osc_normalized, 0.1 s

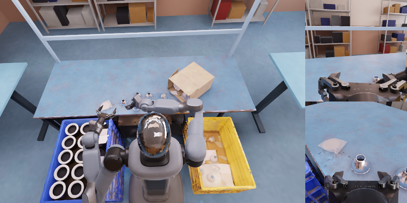R 551 221 72, 47 59 -66, 77 -63 -2, 86. L 421 330 250, 94 -26 -23, -27 -96 -1, 103. Camera -197 -2 1298, 53 0 -85, -3 -100 -2

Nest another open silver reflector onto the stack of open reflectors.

[0.009, 0.026, 0.005, 0.005, -0.008, 0.021, -0.67, 0.000, 0.000, 0.000, 0.000, 0.000, 0.000, -1.00]
